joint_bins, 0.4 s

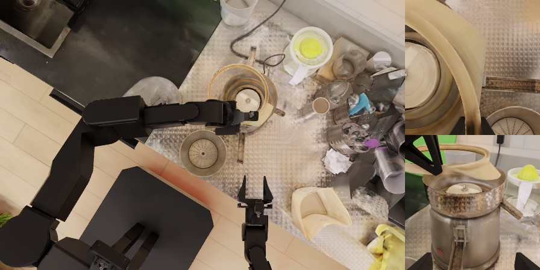R joints -32 67 65 -117 -64 -20 -9, 432 -237 271, 87 48 -13, 48 -87 0, 59. L joints 71 -6 -70 65 67 -6 -68, 561 -97 280, 23 -44 -87, -87 -50 2, 11. Camera 386 -72 1392, 7 4 -100, 52 -86 0

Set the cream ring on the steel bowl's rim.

128 128 128 128 128 128 128 152 128 139 126 112 125 125 134 0
